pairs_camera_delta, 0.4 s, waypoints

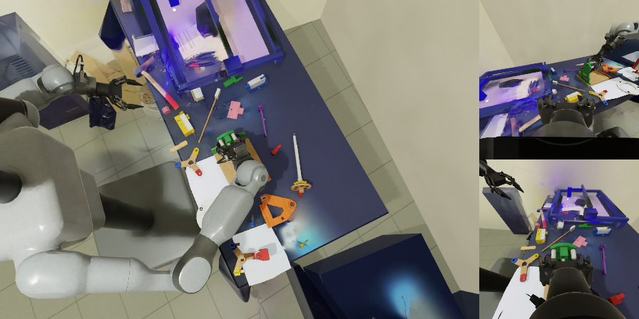R -53 -83 1286, -33 -43 84, 89 -45 11, 74. L -380 -248 1235, 82 4 57, 10 97 -21, 89. Camera 1344, 0 -25 -97

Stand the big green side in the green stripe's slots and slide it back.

R: position x=-1 y=+3 z=+8 rotation rx=-0.3 ry=+0.1 rz=-0.1 grip=-41
